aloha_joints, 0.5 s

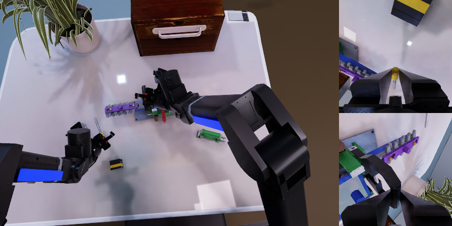R joints 24 132 76 21 -19 44, 478 22 140, 50 62 -61, 0 70 71, 14. L joints -12 123 38 33 1 -38, 360 207 67, 51 -8 -85, -36 88 -30, 14. Camera 206 -40 759, 30 -3 -95, -16 -99 -2
[-0.201, 2.140, 0.663, 0.578, 0.019, -0.663, 0.15, 0.416, 2.299, 1.320, 0.363, -0.325, 0.763, 0.16]

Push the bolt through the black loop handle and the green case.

[-0.443, 2.244, 0.460, 1.191, 0.320, -0.808, 0.00, 0.416, 2.299, 1.320, 0.363, -0.325, 0.763, 0.00]
